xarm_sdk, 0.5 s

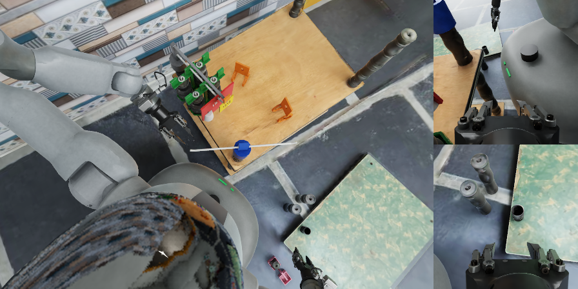R 190 -410 190, 39 13 -91, 5 -99 -12, 56. L 213 231 385, 3 -75 -66, -95 17 -24, 39. Camera 128 8 1257, 16 14 -98, 67 -75 0
right.set_servo_cartesian([190.4, -409.7, 190.3, -172.5, -22.9, 0.0])
right.set_gripper_position(491)
left.set_servo_cartesian([213.4, 231.3, 385.4, -159.7, -45.2, -115.0])
left.set_gripper_position(341)

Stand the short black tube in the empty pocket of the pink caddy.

right.set_servo_cartesian([257.3, -432.2, 129.5, -178.7, -29.6, 27.4])
right.set_gripper_position(542)
left.set_servo_cartesian([213.3, 231.2, 385.4, -159.8, -45.1, -115.0])
left.set_gripper_position(353)
